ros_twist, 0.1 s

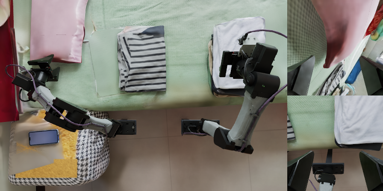R 272 -277 298, 50 -1 -87, 0 -100 1, 87. L 343 551 70, 82 -1 -58, 58 1 82, 86. Camera 112 85 1138, 6 0 -100, 0 -100 0

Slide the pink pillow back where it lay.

right_twist: {linear: {x: 0.000, y: 0.000, z: 0.000}, angular: {x: 0.00, y: 0.00, z: 0.00}}
right_gripper: {position: 0.087}
left_twist: {linear: {x: 0.079, y: 0.009, z: -0.050}, angular: {x: 0.01, y: 0.02, z: -0.05}}
left_gripper: {position: 0.087}
